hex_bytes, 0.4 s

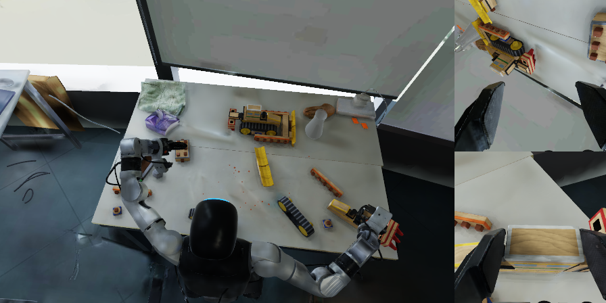R 519 975 307, 50 52 69, 80 2 -60, 63. L -182 898 551, 62 66 43, -78 57 25, 63. Camera 1107, 0 86 51, 100 0 0

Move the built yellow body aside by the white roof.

7FE8057FF7F98027F8B8C8008008008008008003B0
